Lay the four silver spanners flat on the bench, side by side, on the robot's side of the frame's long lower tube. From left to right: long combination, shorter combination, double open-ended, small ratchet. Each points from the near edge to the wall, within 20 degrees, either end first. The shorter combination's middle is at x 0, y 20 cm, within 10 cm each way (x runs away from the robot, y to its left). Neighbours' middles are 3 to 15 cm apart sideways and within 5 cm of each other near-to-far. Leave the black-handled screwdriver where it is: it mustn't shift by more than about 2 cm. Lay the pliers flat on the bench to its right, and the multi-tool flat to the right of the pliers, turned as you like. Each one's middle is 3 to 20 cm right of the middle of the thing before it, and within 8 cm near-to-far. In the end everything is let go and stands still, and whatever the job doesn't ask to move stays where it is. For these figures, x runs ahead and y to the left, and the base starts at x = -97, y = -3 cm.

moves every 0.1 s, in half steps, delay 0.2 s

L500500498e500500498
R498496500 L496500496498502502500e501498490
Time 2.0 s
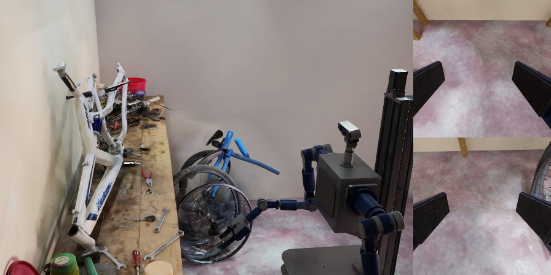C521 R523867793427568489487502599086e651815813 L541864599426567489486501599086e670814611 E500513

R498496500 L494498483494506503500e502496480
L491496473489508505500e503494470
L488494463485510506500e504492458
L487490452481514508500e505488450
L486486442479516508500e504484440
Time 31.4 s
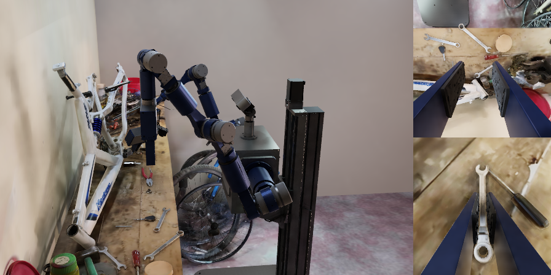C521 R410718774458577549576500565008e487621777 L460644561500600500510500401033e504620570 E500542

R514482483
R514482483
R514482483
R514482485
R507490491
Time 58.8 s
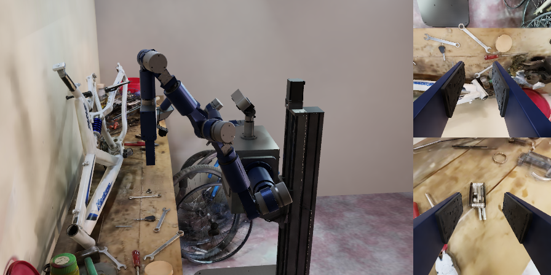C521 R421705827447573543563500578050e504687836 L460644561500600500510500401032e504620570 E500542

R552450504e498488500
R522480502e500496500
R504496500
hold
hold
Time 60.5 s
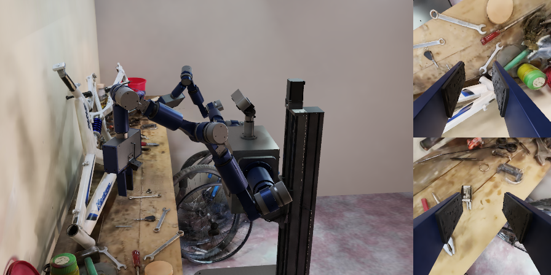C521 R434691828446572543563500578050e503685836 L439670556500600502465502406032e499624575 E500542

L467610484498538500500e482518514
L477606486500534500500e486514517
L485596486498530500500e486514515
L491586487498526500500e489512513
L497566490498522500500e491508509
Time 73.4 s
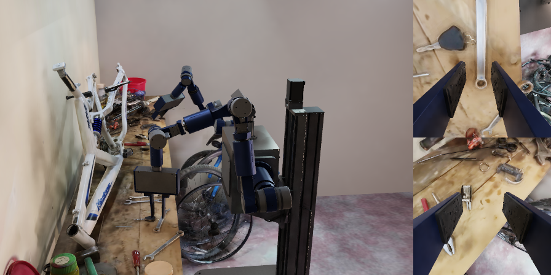C521 R434691828446572543563500578050e503685836 L459713600499600499599501486030e527612602 E500542

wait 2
L502510504
L503522508
L505526511
L503516506
L500516502
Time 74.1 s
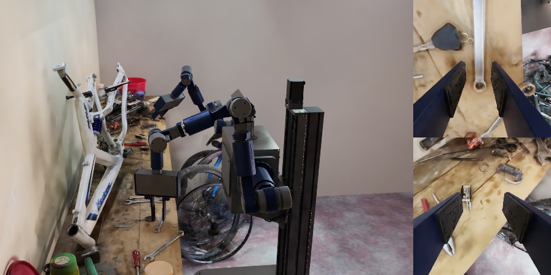C521 R434691828446572543563500578050e503685836 L459716601499600499599500486030e527612602 E500542

L500522500
L500516500
L500510500
L500512500
L500510500
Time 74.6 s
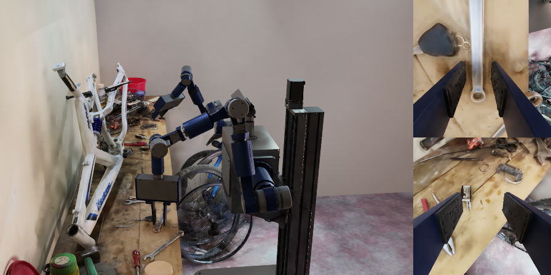C521 R434691828446572543563500578050e503685836 L460721601500600499599500486030e525613602 E500542

L500506500
L500502500502500498470
L500500500502500498470
L500500500500500500487
L500500500500500500487
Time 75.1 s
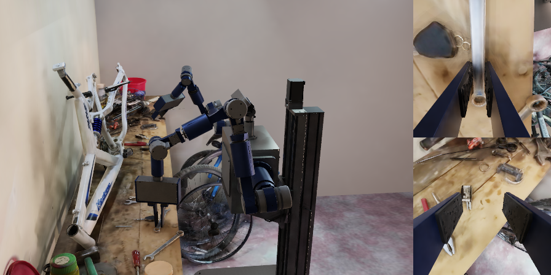C521 R434691828446572543563500578050e503685836 L460723601500600500599500486014e524613602 E500542

L500500500500500500487
L500488500
L500476500
L500482500
L498480500
L500474500
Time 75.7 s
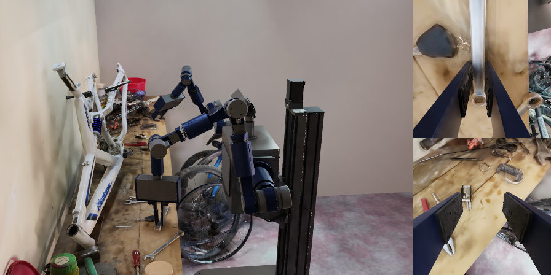C521 R434691828446572543563500578050e503685836 L460721601501600500599499485014e525613602 E500542

L500470500
L500470500
L498480500
L498492500
hold
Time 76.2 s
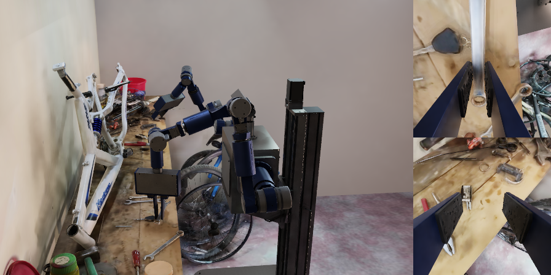C521 R434691828446572543563500578050e503685836 L460715601501600500599499485014e527612602 E500542

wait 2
L496498502500504500490e498500500
L485498506498514500490e488504501
L472496515498530500490e475510503
L459496524498542500490e465516504
L452498531496552500490e455522505
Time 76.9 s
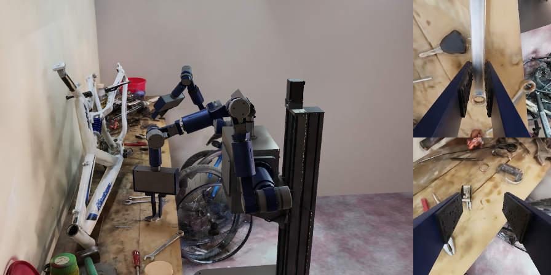C521 R434691828446572543563500578050e503685836 L457713602500600499597500478014e525613602 E500542

L449500541496560498490e449528505
L447502549498564498490e445532506
L448504555500568498490e445536506
L454504557500566498490e447538506
L458506558500564498490e449540507
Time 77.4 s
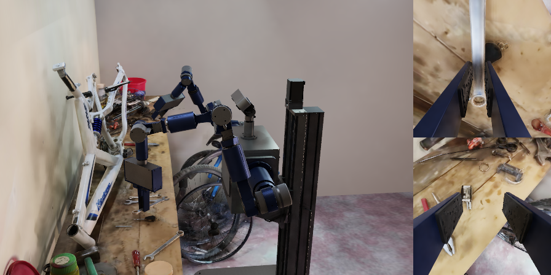C521 R434691828446572543563500578050e503685836 L444712613499600497572498430014e513620603 E500542

L464508556502560498490e453540505
L472506553502554498490e461538506
L479506544502544498490e469532505
L486506533502532498490e477524504
L494502519502520500490e488512501
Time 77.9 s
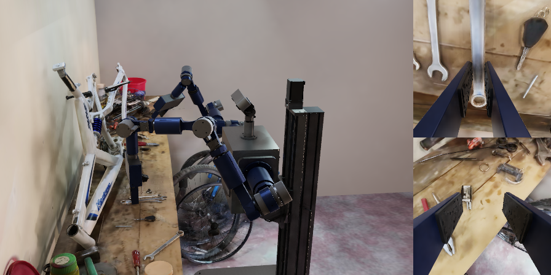C521 R434691828446572543563500578050e503685836 L433713628499600499523499403014e501629604 E500542

L499500508502508500490e498502500
hold
hold
hold
hold
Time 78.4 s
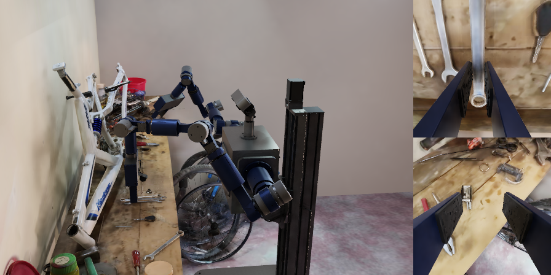C521 R434691828446572543563500578050e503685836 L432714631500600500511500401014e499632605 E500542

L498512500
L498524500
L500526500
L500524500
L500522500498498500490
L500516500
L500512500
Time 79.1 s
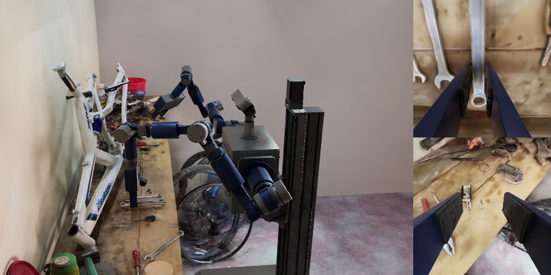C521 R434691828446572543563500578050e503685836 L432720631500600500511500401014e498633605 E500542

L500508500
L500504500
L498502500500500500514
L500500500500500500512
L500500500500500500505
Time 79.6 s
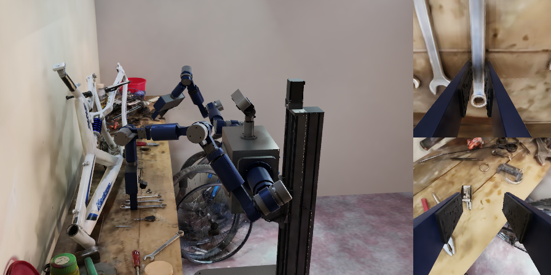C521 R434691828446572543563500578050e503685836 L432722631500600499511499401017e498634606 E500542

hold
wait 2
L500488500
L500476500
L500470500
L500472500
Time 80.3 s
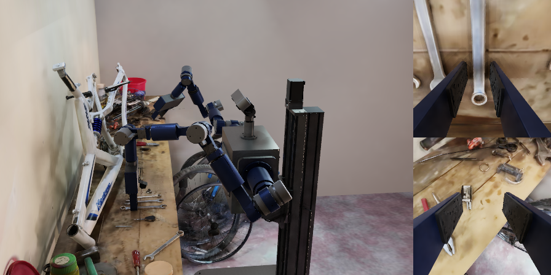C521 R434691828446572543563500578050e503685836 L432721632500600499511499401027e498634606 E500542

L500472500500500500505
L500472500500500500505
L500482500
L500494500
hold
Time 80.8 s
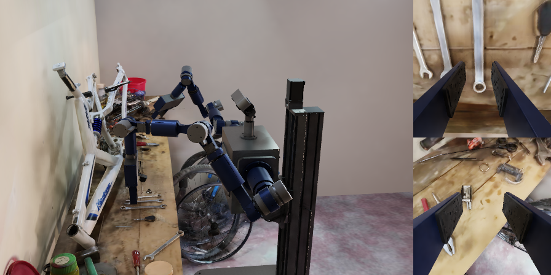C521 R434691828446572543563500578050e503685836 L432715632500600499511499401031e498633606 E500542

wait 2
L499500492500498500500e502496498
L499498470498492502500e509488495
L504496440494482501500e519476494
L509490412490474501500e527468493
L517486393490468503500e535460490
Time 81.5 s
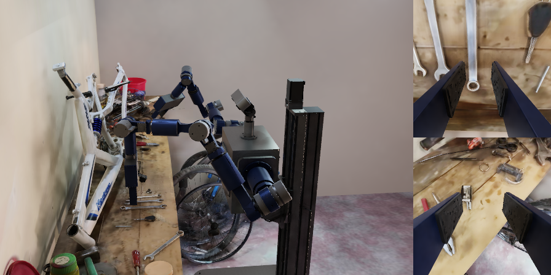C521 R434691828446572543563500578050e503685836 L433714627500600497515498401031e500631605 E500542

L529484380492464503500e545454489
L542482372494460503500e552452487
L558484375496456504500e558452486
L570486387500456504500e562454486
L581488400504456504500e566456487
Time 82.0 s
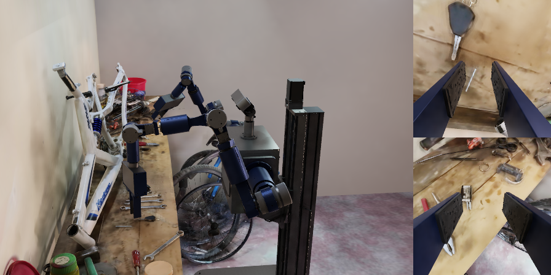C521 R434691828446572543563500578050e503685836 L441711596501599490547490412031e511621602 E500542

L585494421506458505500e566462487
L583500442508462503500e562468486
L576506462510466503500e556474488
L565508477510474503500e547480491
L548506487508482503500e537486494
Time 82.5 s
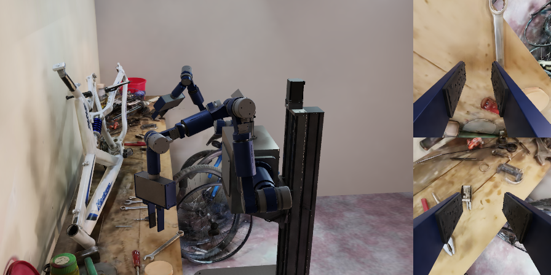C521 R434691828446572543563500578050e503685836 L462710574501600494577495436031e526611599 E500542

L527502495506490501500e521492496
L510500499e508496499
hold
hold
hold
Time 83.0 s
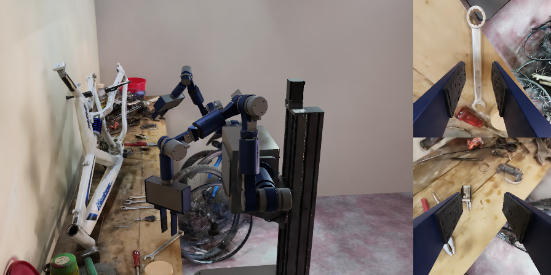C521 R434691828446572543563500578050e503685836 L471712572501600499584499446031e532608597 E500542

hold
L495508493
L489516489500498502500
L487520487
L487520487
L487522487
L489520489
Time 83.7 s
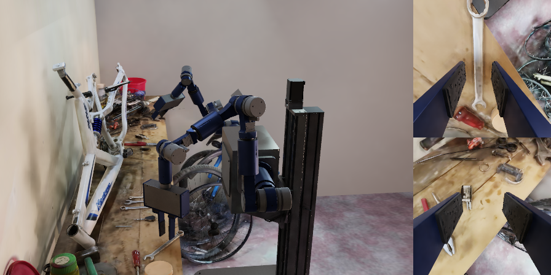C521 R434691828446572543563500578050e503685836 L469715569500600499584500446031e530609596 E500542

L494522495
L498524500
L502516500
L500510500
L500510500
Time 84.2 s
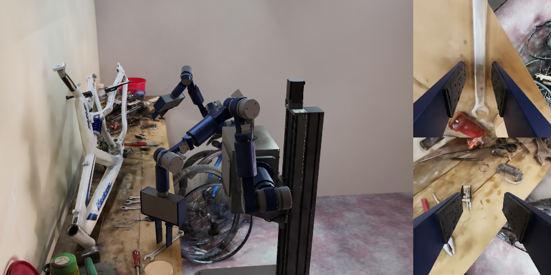C521 R434691828446572543563500578050e503685836 L467720567499600499584500447031e526610594 E500542

L500510500
L500506500
L500502500500500500469
L500500500500500500469
L500500500500500500487
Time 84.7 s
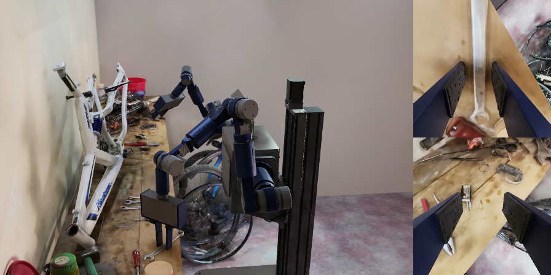C521 R434691828446572543563500578050e503685836 L467723567499600499585500447022e525610593 E500542

L500500500500500500487
L500500500500500500487
L500488500
L500476500
L500472500
L500470500
L500470500
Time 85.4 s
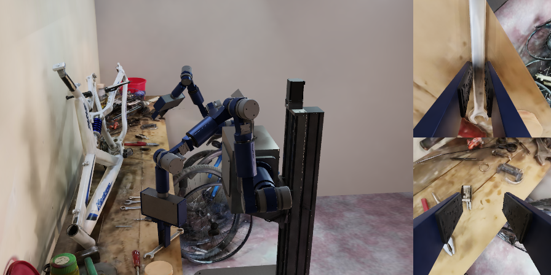C521 R434691828446572543563500578050e503685836 L467720568500600500584500446014e526610594 E500542

L500472500
L500480498
L500490498
hold
hold
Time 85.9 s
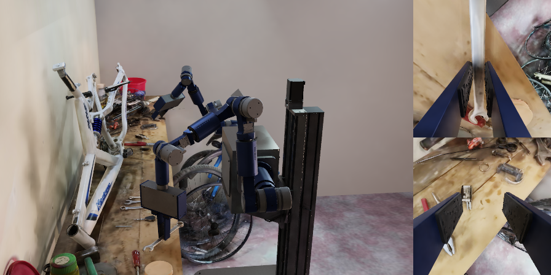C521 R434691828446572543563500578050e503685836 L467714568500600500584500446014e528609594 E500542

hold
L489498505498504500490e495502506
L465492522494520499490e482510514
L436488550492538501490e467518523
L417490584492554501490e457526530
L415498622494564497490e450534533
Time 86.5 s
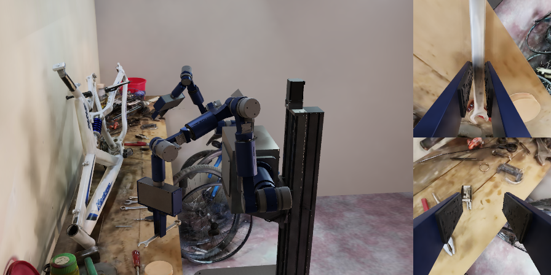C521 R434691828446572543563500578050e503685836 L462712571499600497578499438014e526611596 E500542

L425506651498570496490e448538535
L446514667502570496490e454540533
L469516662507562495490e461536530
L488512631509548495490e469530523
L499508582506528497490e482518514
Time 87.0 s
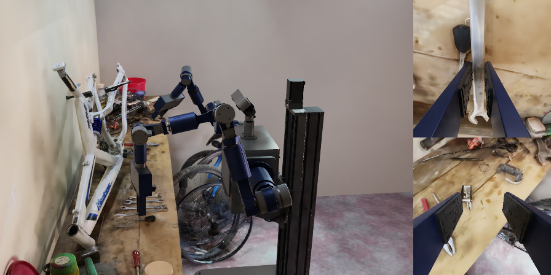C521 R434691828446572543563500578050e503685836 L443712607498600496529497404014e515619604 E500542

L501504530502510498490e493506505
L501502506
hold
hold
hold
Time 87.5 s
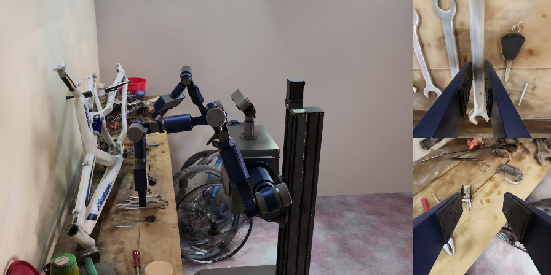C521 R434691828446572543563500578050e503685836 L442714622500600500511500401014e511623607 E500542

L498510500
L498522500
L500528500
L500526500
L500520500
L500516500
L500512502
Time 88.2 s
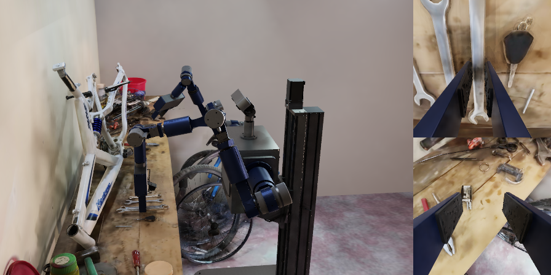C521 R434691828446572543563500578050e503685836 L442720622500600500511500401014e510624608 E500542

L500508502
L500506500
L500502500500500500514
L500500500500500500512
hold
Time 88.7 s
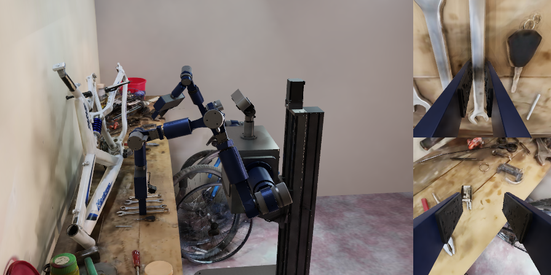C521 R434691828446572543563500578050e503685836 L442722622500600500511500401017e509624608 E500542

hold
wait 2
L500488500
L500476500
L500470500
L500472500
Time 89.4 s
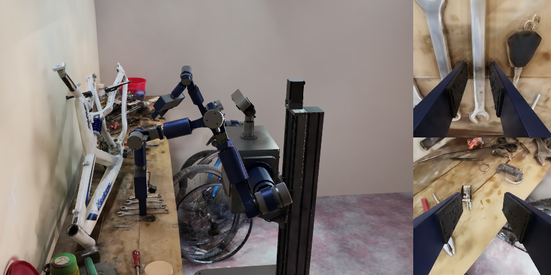C521 R434691828446572543563500578050e503685836 L442721622500600500511500401027e509624608 E500542

L500472500500500500523
L500472500500500500523
L500482498500500500507
L498494498
hold
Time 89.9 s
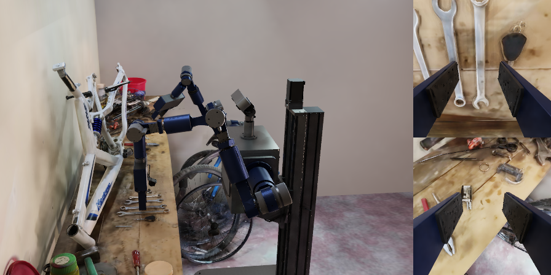C521 R434691828446572543563500578050e503685836 L442714623500600500510500401049e511623607 E500542

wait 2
L510486485498498502500e515488496
L536452448e547460479
L571420415e581436458
L594414411e602434448
L598426430502500500500e604444451
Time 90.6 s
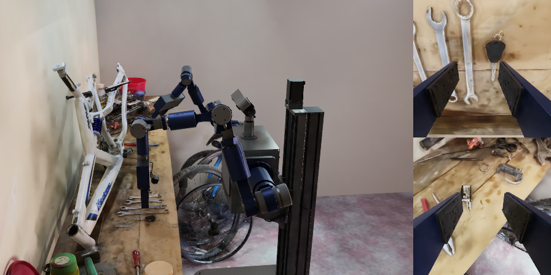C521 R434691828446572543563500578050e503685836 L447708615500600499511499401049e517618604 E500542

L569454459e572468465
L528482485e530488485
L506496497
hold
hold
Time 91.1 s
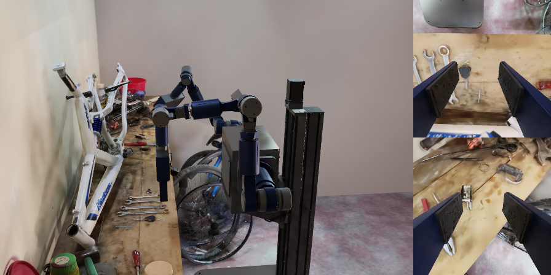C521 R434691828446572543563500578050e503685836 L464695602500600499512499401049e535608596 E500542

hold
hold
hold
hold
hold
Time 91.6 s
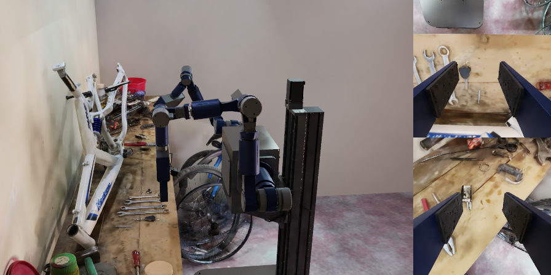C521 R434691828446572543563500578050e503685836 L464695602500600499512499401049e535608596 E500542

hold
hold
hold
hold
hold
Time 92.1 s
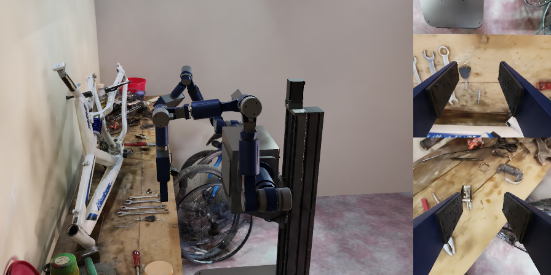C521 R434691828446572543563500578050e503685836 L464695602500600499512499401049e535608596 E500542

hold
hold
hold
hold
hold
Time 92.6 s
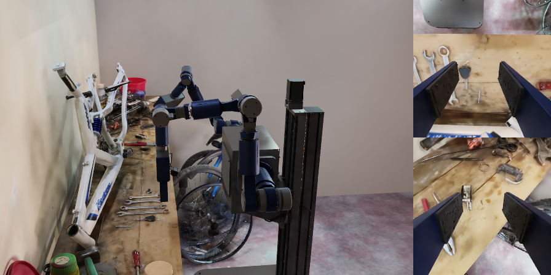C521 R434691828446572543563500578050e503685836 L464695602500600499512499401049e535608596 E500542

done
